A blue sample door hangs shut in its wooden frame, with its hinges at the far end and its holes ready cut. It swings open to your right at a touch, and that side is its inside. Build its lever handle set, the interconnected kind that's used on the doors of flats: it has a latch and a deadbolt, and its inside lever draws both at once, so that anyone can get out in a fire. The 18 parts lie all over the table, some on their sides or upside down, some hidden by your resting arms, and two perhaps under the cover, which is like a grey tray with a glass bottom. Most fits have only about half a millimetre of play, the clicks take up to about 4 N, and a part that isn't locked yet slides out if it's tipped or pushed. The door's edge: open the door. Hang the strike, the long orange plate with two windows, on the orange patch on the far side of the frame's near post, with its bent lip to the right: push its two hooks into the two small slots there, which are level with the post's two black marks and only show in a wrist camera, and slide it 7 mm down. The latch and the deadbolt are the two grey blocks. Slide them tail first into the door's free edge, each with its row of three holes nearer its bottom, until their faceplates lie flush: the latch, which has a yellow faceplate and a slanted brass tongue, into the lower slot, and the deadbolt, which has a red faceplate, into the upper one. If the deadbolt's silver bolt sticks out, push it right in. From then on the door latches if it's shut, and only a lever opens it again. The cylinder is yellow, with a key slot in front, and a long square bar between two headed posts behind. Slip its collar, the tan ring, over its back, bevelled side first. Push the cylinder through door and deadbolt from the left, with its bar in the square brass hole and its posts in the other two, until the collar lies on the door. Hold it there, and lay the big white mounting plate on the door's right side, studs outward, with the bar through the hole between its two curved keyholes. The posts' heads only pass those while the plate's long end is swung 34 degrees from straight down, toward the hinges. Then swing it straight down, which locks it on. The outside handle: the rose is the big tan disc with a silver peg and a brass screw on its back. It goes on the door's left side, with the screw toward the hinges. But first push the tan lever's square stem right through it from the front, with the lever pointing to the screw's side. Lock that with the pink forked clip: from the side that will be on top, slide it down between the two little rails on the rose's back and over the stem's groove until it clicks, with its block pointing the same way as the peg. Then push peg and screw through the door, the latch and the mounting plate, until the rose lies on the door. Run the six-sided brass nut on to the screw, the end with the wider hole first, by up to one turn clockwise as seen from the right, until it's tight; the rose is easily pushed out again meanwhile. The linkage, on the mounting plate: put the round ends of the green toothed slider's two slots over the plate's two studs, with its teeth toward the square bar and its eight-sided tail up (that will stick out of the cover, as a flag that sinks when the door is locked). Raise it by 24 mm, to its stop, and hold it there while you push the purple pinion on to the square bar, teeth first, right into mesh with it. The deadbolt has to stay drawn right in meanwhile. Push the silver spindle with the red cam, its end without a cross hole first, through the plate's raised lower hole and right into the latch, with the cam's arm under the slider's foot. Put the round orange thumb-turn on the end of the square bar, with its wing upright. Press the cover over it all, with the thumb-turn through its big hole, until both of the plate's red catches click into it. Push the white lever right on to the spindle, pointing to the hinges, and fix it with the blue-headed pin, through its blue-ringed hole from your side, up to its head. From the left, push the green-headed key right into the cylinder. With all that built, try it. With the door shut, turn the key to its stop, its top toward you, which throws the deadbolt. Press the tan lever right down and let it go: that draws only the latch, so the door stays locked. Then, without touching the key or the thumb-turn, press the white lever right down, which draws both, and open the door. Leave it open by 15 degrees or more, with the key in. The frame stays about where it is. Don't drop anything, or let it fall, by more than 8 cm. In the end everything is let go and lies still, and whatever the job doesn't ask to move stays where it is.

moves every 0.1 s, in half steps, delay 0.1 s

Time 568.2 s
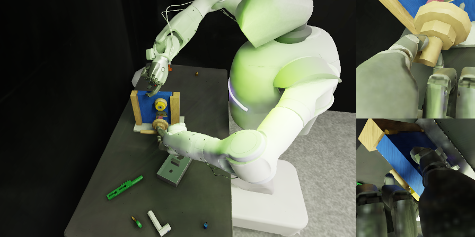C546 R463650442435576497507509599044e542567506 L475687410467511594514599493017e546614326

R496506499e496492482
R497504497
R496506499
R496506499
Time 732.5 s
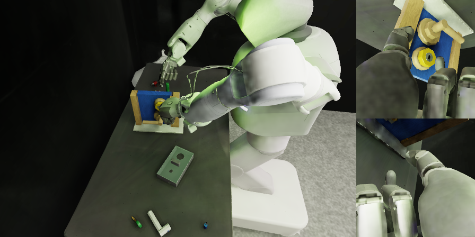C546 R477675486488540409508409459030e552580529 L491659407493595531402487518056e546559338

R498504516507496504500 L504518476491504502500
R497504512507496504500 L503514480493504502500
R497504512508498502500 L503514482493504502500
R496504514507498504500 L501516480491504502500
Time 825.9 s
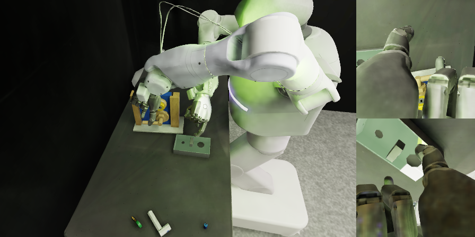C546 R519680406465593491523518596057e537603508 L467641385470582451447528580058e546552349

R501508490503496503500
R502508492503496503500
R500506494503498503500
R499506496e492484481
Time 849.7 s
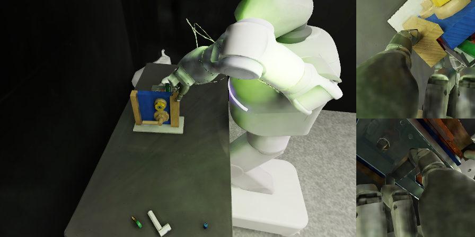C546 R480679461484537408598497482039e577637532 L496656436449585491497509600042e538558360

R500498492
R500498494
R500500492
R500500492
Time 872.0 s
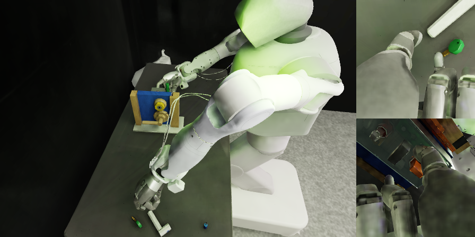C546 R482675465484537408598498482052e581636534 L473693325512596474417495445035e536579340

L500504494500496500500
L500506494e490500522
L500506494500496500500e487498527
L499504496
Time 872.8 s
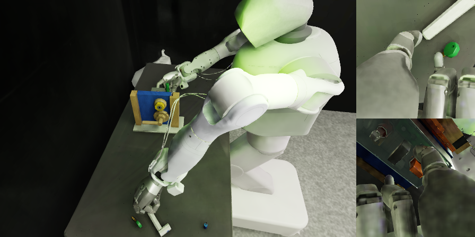C546 R482675465484537408598498482052e581636534 L472695322512596475419495441035e534580344

L497502497
hold
hold
hold
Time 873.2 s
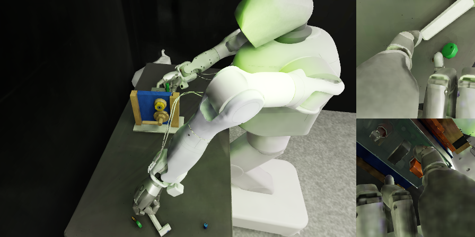C546 R482675465484537408598498482052e581636534 L472696322513596475420495440035e532581346

hold
L505510495
L509522490
L507520489
L506520491
L507522489e493516513
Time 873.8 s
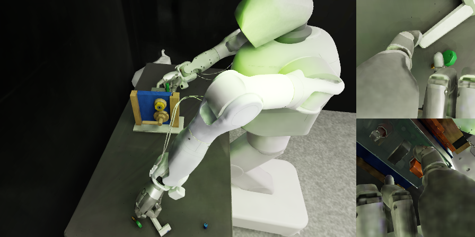C546 R482675465484537408598498482052e581636534 L473699320513596475420495440035e532583346

L504514493e492510516
L501510496
L503512495
L503510497500500500493
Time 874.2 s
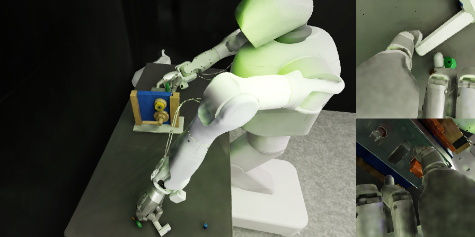C546 R482675465484537408598498482052e581636534 L474702319513596475420495440035e531585348

L501504498500500500493
L500504500500500500493
Le494504515
L500502500e493502517
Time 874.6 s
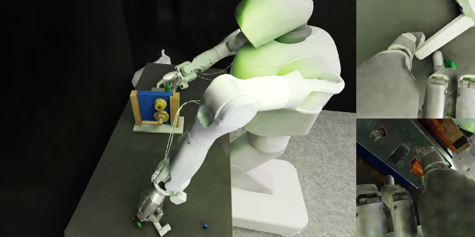C546 R482675465484537408598498482052e581636534 L474704318513596475420495440027e531587348

L498502501
L500502500500500500476
L500500500500500500476
L500500500500500500488
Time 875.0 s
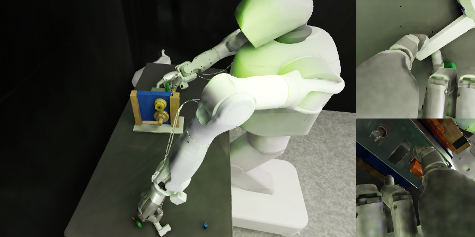C546 R482675465484537408598498482052e581636534 L475704318513596475420495440015e530587350

L500500500500500500488
L500500500500500500488
L500488500
L500476500
L498480499
L498480499
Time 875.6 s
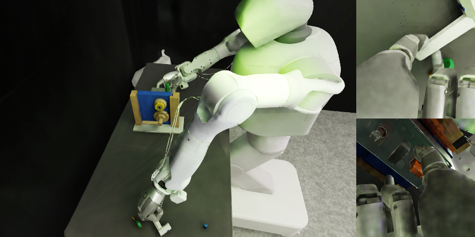C546 R482675465484537408598498482052e581636534 L475702318513596475420495440015e530585350

L500474500
L498470499
L498482499
L500482500e501484513
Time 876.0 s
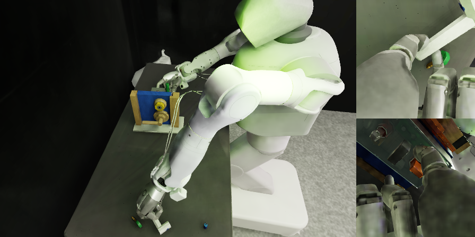C546 R482675465484537408598498482052e581636534 L474696318513596475420495440015e531580350

L500474500e500478515
L498480501
L500494500
hold
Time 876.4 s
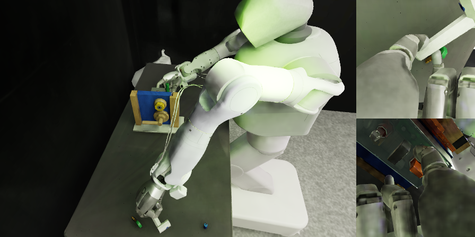C546 R482675465484537408598498482052e581636534 L475693318513596475420495440015e532577351

hold
hold
R504496509500500500489 L500490506502500501490
R507490520498500499489 L501482511506500500490
R507488527499500498495 L503478511507500498490
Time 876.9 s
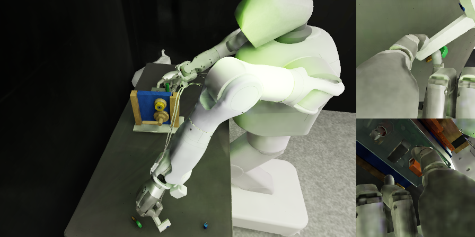C546 R482674466484536408598498482045e581635535 L475692319513596476420496440015e532576351

R505492520 L504484507
R506494508495498497500 L505488514507498498490
R508494500491498494500 L506488522509498496490
R508496500492498492500 L506486524511498497490
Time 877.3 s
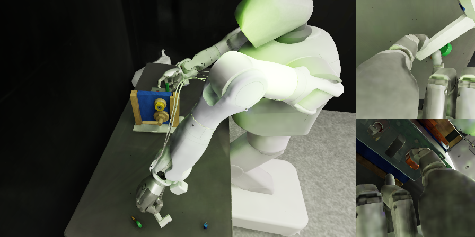C546 R483673469485535407598496482042e583634537 L475689321515597480420499440015e533572351

R510496501492498492500 L506486522511498497490
R510494501492498492500 L508488523511500497490
R506496502495498495500 L506492516507500498490
R506496502495498495500e511510497 L504492516507498498490
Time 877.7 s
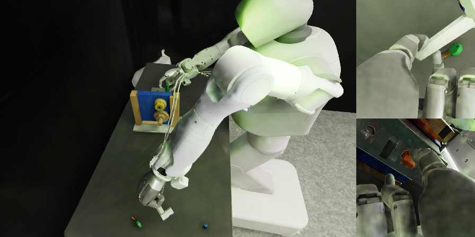C546 R485671470489530405598488485042e584634537 L477686327517598488421507439015e535568349

R508494500492498492500e513510497 L506488522511498497490
R511498499492498492500 L508486525511500497490
R510496501492498492500 L506486522511500497490
R510494501492498492500 L506488524511498497490
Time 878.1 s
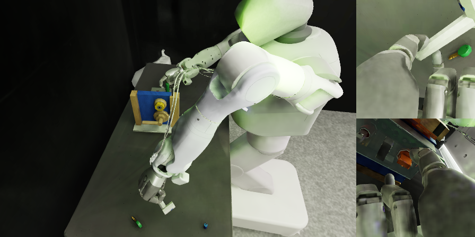C546 R487670470491525404598482487042e585634537 L478683331520598495421513439015e537565348

R508494500492498492500 L508488525511498497490
R506496500495498495500 L506492516507500498490
R506496500495498495500 L504490516507500498490
R508496500492498492500 L506488522509498496490
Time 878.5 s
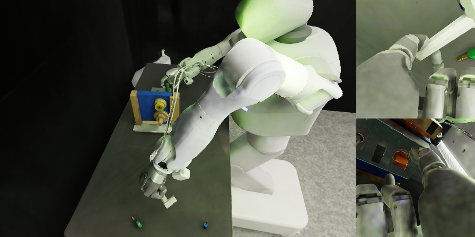C546 R488669470494521402597477489042e586634538 L479681335521598501422518440015e539563347

R510496501492498492500 L506486524511498497490
R510494501492498492500e513508497 L508488523512498495490
R508494500492498492500e513510497 L508488523512498495490
R511498499492498492500 L508486525511500497490
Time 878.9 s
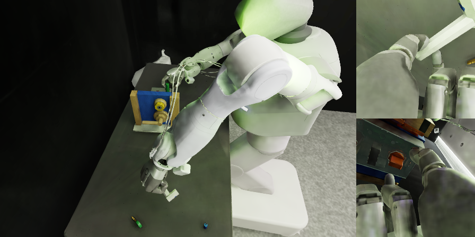C546 R490668470496516401595471492042e588634538 L481679340524597509424525440015e541561346

R506496500495500495500 L504490516507500498490
R506496500495498495500 L504492516507500498490
R508496500492498492500 L506490522511498497490
R509496498492498492500 L508488525511498497490
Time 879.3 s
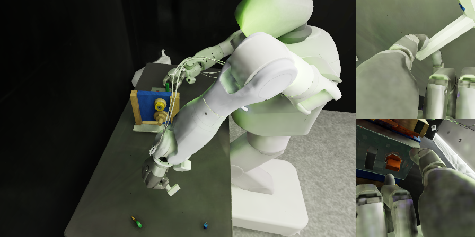C546 R492667470498510401594465495042e589635538 L482676344527595516425531442015e542559345

R509496498492498492500 L506486522511500497490
R509494498492496492500 L506486524511500497490
R511494499492496492500 L508488525511498497490
R506496500495498495500e509508496 L506492516507498498490e510498486
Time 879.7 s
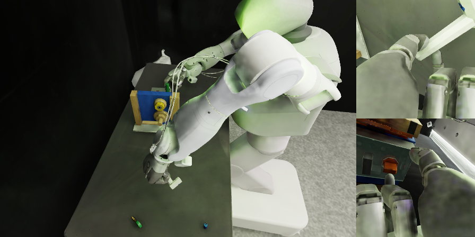C546 R494666470501505400592460499042e589635538 L483673349528593523426537444015e544558343

R506498500495498495500e510510494 L504490516507500498490e508500486
R509498496491498494500 L507488520509500496490
R509496496491498494500 L508488525511498497490
R509494496492496492500 L508488525511498497490
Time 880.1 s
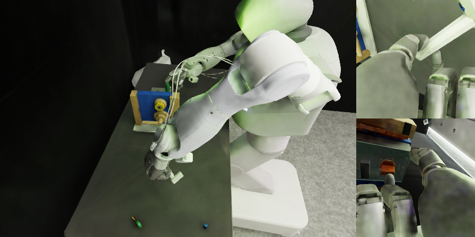C546 R495665470502500400590456502042e591636537 L485671353530591529427542446015e546557341

R509494496492496492500 L508486523512500495490
R509496496492498492500 L506486522512500495490
R507498498493498494500 L504492516509498498490
R507496498493498494500 L504492516509498498490
